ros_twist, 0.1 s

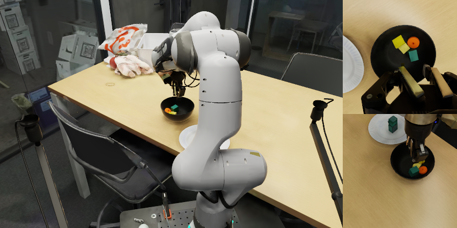R 666 14 111, 10 0 -100, 96 25 9, 43. Camera -515 197 842, 81 -11 -57, -13 -99 -1

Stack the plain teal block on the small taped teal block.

twist: {linear: {x: 0.008, y: 0.001, z: -0.027}, angular: {x: 0.00, y: 0.00, z: 0.00}}
gripper: {position: 0.044}
